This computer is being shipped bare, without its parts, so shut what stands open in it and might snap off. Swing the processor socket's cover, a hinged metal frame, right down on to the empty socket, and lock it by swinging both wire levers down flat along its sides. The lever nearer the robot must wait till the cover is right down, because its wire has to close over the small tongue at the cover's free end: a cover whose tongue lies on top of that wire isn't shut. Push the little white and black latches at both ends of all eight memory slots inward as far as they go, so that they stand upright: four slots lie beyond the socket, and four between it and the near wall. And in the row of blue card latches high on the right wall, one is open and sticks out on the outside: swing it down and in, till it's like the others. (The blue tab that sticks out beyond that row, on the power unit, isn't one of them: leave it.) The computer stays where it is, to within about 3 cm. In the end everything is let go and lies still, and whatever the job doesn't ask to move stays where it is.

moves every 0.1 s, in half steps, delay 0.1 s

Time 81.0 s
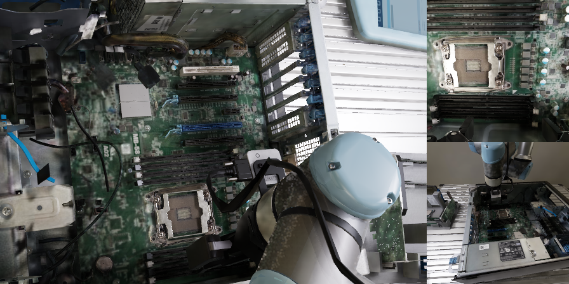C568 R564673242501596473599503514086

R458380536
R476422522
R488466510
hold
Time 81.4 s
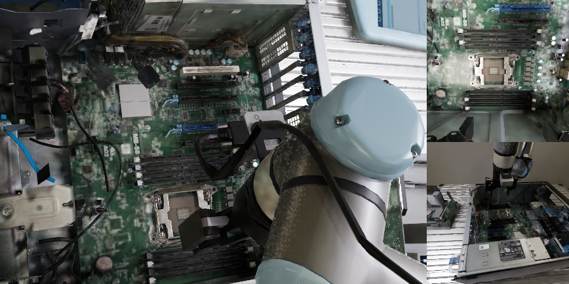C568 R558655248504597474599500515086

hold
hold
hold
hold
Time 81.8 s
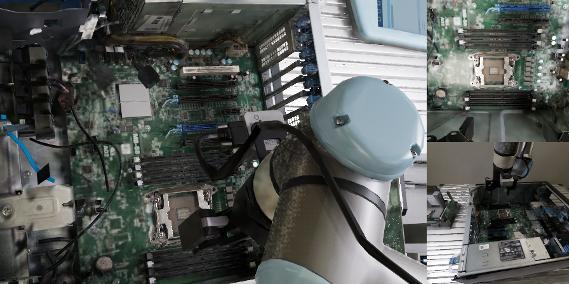C568 R558656248504596474599500514086

hold
hold
hold
hold
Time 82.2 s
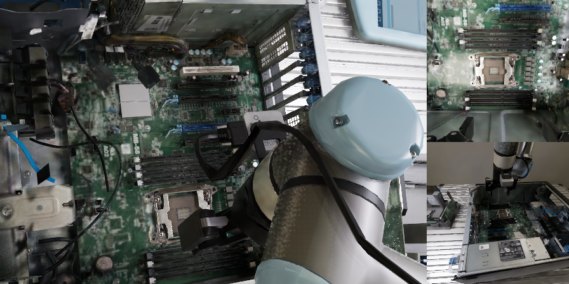C568 R558656247504596474599500514086

hold
hold
hold
hold
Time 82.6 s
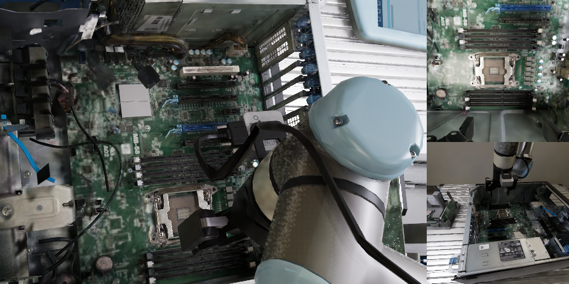C568 R558656247504596474599500514086

done
